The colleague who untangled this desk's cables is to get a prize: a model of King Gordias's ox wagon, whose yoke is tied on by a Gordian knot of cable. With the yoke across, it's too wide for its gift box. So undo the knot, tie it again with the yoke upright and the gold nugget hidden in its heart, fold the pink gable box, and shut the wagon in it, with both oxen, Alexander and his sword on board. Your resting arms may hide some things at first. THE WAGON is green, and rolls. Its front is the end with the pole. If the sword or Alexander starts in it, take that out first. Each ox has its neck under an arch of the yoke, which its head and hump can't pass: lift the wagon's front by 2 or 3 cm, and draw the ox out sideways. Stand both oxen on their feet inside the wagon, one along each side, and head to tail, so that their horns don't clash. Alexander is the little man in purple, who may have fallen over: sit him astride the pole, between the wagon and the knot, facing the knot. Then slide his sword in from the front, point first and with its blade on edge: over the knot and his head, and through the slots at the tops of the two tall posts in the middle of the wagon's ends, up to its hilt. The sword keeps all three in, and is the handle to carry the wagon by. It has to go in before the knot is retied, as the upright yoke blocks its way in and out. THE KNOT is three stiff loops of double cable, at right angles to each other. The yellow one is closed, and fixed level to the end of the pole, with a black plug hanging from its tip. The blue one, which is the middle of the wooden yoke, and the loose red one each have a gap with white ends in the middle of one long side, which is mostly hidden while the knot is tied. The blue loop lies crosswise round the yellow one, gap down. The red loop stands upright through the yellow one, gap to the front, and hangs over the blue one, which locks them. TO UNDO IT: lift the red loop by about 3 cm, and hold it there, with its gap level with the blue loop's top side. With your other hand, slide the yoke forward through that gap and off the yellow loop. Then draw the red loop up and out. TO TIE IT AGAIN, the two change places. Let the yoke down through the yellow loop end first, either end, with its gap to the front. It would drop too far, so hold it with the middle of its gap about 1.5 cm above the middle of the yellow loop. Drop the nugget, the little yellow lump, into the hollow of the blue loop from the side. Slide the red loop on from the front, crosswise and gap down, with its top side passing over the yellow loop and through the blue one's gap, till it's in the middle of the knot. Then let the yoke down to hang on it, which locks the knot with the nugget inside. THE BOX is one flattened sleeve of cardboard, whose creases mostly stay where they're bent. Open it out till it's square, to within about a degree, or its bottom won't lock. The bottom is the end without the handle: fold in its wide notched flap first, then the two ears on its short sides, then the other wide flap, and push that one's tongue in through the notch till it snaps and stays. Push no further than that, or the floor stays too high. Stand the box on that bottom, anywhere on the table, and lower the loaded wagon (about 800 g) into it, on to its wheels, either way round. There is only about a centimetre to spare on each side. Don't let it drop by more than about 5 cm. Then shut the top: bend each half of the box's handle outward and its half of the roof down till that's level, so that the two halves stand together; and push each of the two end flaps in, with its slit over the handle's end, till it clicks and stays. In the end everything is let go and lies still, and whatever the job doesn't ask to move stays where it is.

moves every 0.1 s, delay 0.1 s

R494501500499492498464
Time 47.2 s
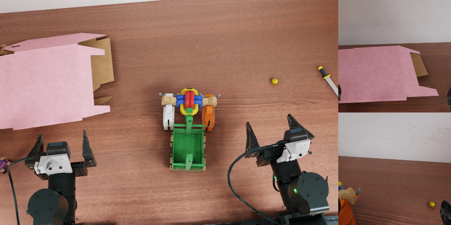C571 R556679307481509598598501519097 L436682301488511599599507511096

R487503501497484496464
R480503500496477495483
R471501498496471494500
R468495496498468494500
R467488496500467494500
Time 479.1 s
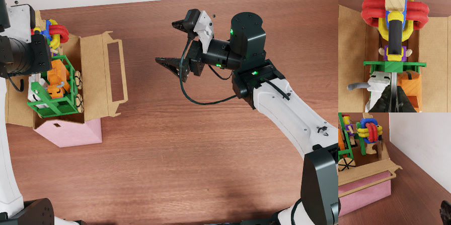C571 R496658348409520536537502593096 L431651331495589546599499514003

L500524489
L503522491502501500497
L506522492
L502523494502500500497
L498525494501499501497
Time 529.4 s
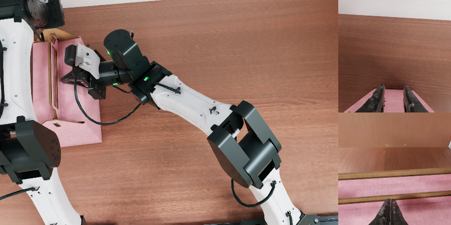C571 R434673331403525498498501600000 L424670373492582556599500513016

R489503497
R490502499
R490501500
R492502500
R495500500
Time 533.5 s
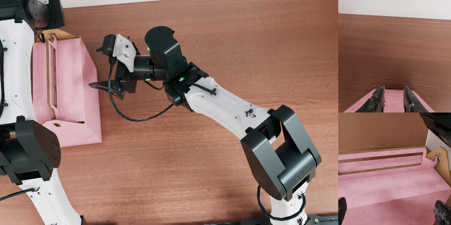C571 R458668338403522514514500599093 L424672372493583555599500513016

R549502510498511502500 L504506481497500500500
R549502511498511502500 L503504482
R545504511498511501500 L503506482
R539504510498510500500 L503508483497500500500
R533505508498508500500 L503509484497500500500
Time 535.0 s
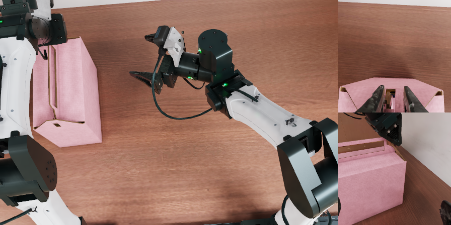C571 R480665344407517532532501595096 L425674365492583556599501512016

R511507500498503499500 L502501492
R511508500498503499500 L501501492
R511508500 L501502492
R511508500 L501501492
R511508500 L501501492
R511508500 L501501492
R511508499 L501501492
R511508499 L502501492
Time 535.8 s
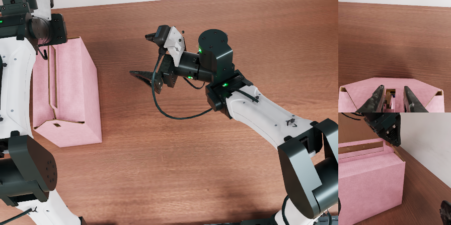C571 R481666344407518532533501594096 L425674365492583556599501512016

R508505501 L501501494
R507503501 L501500495
R507503501 L500498498
R507503501 L500498498
R507503501 L500498498
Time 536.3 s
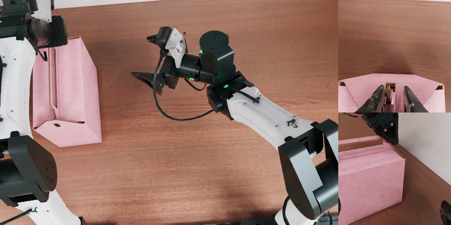C571 R481667344407518533534502594096 L426675363493584554599501512016

R507503501 L500498498
R507503501 L500499498
R506502500 L500499499
R503501500
hold
hold
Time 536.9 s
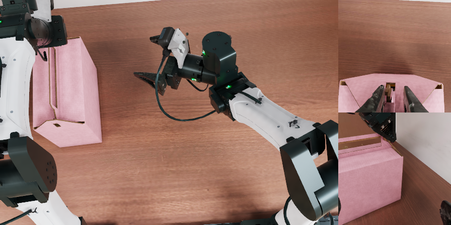C571 R483667344408519534535502594096 L426674363493584554599501512016

hold
L500480502
L500458505
L501455498503500500500
L502474488504500500500
L503496479
L504498469
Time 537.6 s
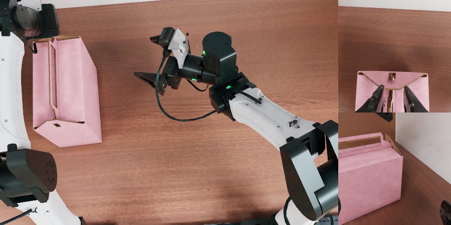C571 R483667344408519534535502594096 L426660359493583555599501512016

L505499463
L505501461
L504501463
L504503462
L504504464
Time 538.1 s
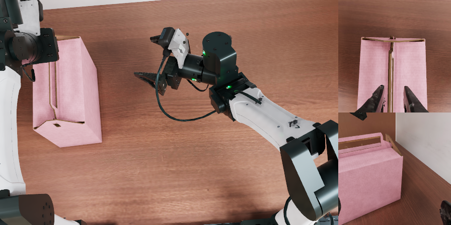C571 R483667344408519534535502594096 L429658340493584555599501512016

L504504464500500500508
L504505463500500500508
L504506464
L504507463
L504508462
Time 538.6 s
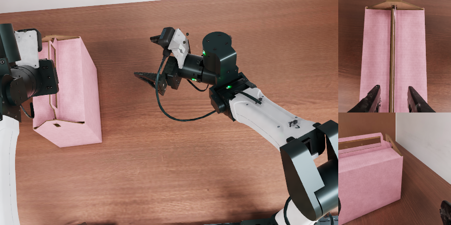C571 R483667344408519534535502594096 L431656323492582557599501513023

L504510462
L505510462497500499500
L506511462497501499500
L505511463497501499500
L504520472
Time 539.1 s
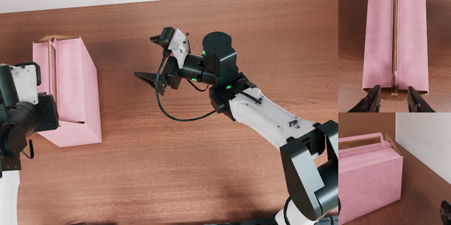C571 R483667344408519534535502594096 L433656307491582556599502513023

L503527483497501498500
L503532490497501498500
L502523498498501498500
L502519500
L501518504
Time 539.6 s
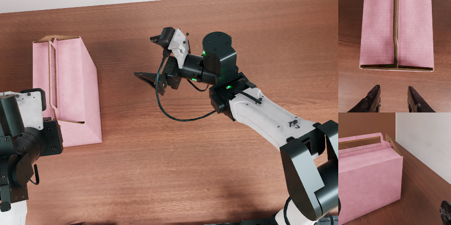C571 R483667344408519534535502594096 L434663299491582556599502513023

L501520503
L501519503
L501515503
L501515503
L501515503
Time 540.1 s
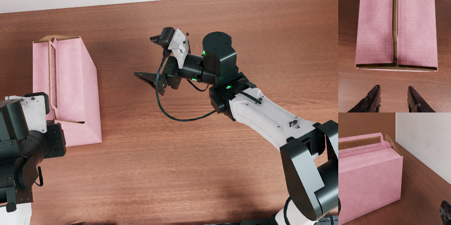C571 R483667344408519534535502594096 L434668299492582556599501513023

L501516503
L501514503
L501512503
L501509504
L501508504
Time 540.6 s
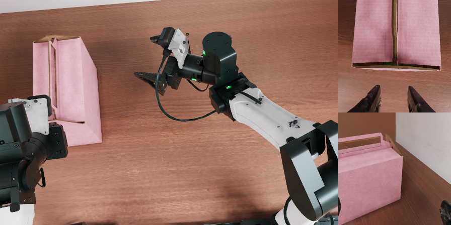C571 R483667344408519534535502594096 L434670298492583556599501513023

L501507504
L501508503
L501508504
L501508504
L501508503
L501508503
L501508503
L501508504
L501508504
L501506503
L500506503
L500506503
L500506503
L501506503
L500506503
L500506503
L500507503
L501506503
L501506503
L499513511498499497500
L497519519499498495500
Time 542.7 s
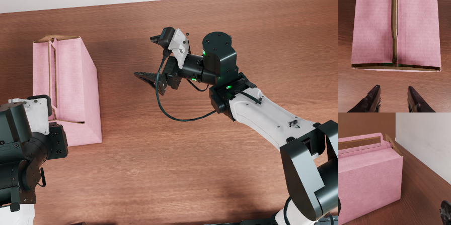C571 R483667344408519534535502594096 L434670299492582557599501513023

L497515523499498496500
L498509520499499497500
L499501519500499499500
L500498518
L499497518
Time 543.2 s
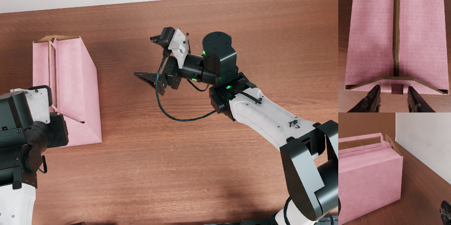C571 R483667344408519534535502594096 L432675306493583556599499514023

L499496518
L499495517
L499494515
L500495511
L500497506502500499500
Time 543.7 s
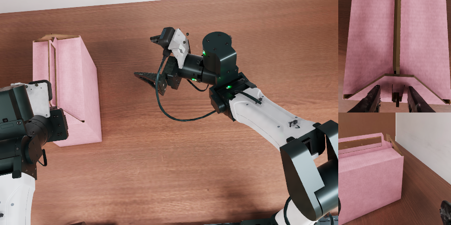C571 R483667344408519534535502594096 L432675309493583556599499514023

L501497504
L501497505
L502498505
L502498505
L502498504
L502499504
L502499504
L502499504
L502499504
L502499504
L502500504
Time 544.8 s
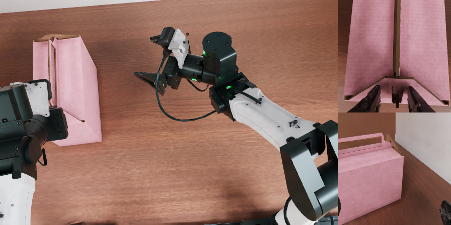C571 R483667344408519534535502594096 L432674309493582557599499514023

L501500503
L500500502
L500500502
L501500502
L501500502
L501500502
L501500502
L501500502
L501500502
L501500502
L503493490501500499540
L505486476501501499540
L506479466502501500540
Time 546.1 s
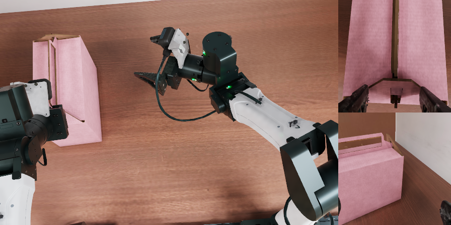C571 R483667344408519534535502594096 L432674308494582557599498513054

L504480473503500501533
L501482477502500501521
L500486479501500501505
L500486479
L501486483
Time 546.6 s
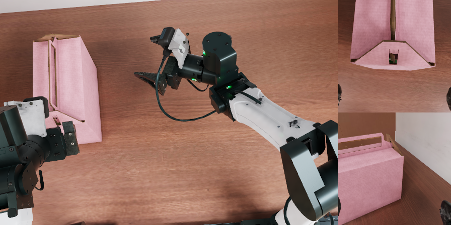C571 R483667344408519534535502594096 L435668296495581558599496514095

L500488485
L499490487
L499491488
L500491490
L500492491
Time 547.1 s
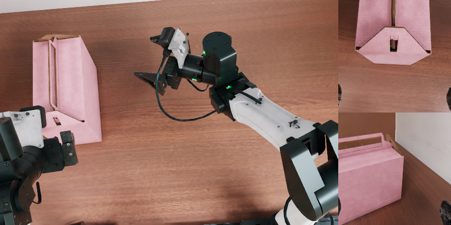C571 R483667344408519534535502594096 L435665291495581559599496513095

L498497494499500502500
L497501496
L497501496
L497501496
L497501496
L498501496
L498501497
L498501497
L498501496
L498501496
L498501497
L498501497
L498501497
L498501496
L498501496
L498501497
L498501497
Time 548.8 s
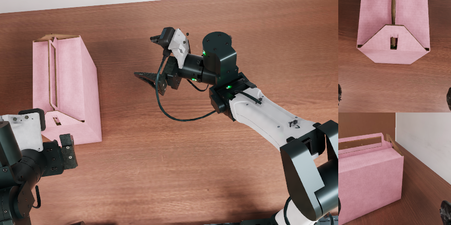C571 R483667344408519534535502594096 L435664290495580560599497513095

L498501497
L498501497
L498501497
L498501497
L498500498
L498500498
L498500499
L498500499
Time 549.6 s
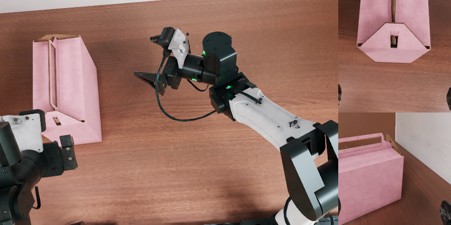C571 R483667344408519534535502594096 L435665290495581559599497513095

done
